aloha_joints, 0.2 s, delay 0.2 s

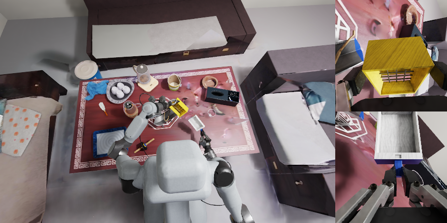R joints -113 69 32 108 -26 17 14, 325 -265 129, 97 9 -23, 22 -73 65, 13. L joints 31 -66 6 -105 -132 24 -64, 514 -56 262, 35 -64 -68, 21 -65 73, 86. Camera 0 40 1411, 37 -2 -93, -7 -100 0
[0.541, -1.147, 0.113, -1.826, -2.296, 0.413, -1.113, 0.86, -1.976, 1.205, 0.562, 1.889, -0.458, 0.288, 0.240, 0.13]

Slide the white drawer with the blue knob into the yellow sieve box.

[0.537, -1.143, 0.121, -1.823, -2.296, 0.410, -1.108, 0.45, -1.852, 1.200, 0.497, 1.870, -0.594, 0.267, 0.257, 0.00]
